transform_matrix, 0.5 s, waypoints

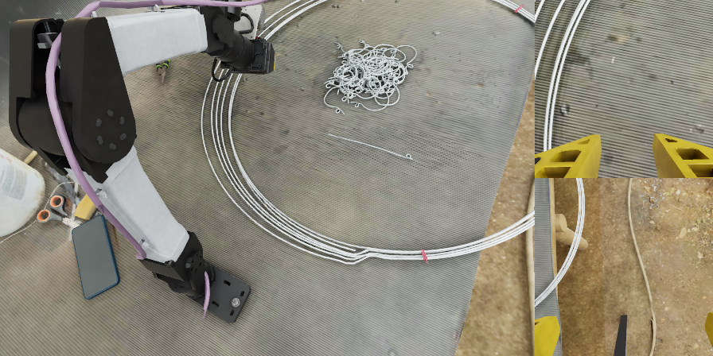R 276 -336 306, 46 0 -89, -1 -100 0, 94. L 452 393 84, 54 12 -84, 24 -97 2, 34. Camera 53 14 568, 29 40 -87, 47 -85 -24
right matrix: 0.889 -0.013 0.457 0.276 -0.012 -1.000 -0.003 -0.336 0.457 -0.003 -0.889 0.306; gripper: 0.094
left matrix: 0.810 0.238 0.536 0.452 0.208 -0.971 0.117 0.393 0.549 0.017 -0.836 0.084; gripper: 0.034

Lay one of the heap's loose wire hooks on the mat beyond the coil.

right matrix: 0.889 -0.012 0.457 0.276 -0.012 -1.000 -0.003 -0.336 0.458 -0.003 -0.889 0.306
left matrix: 0.801 0.081 0.593 0.463 0.062 -0.997 0.052 0.268 0.596 -0.005 -0.803 0.074; gripper: 0.026
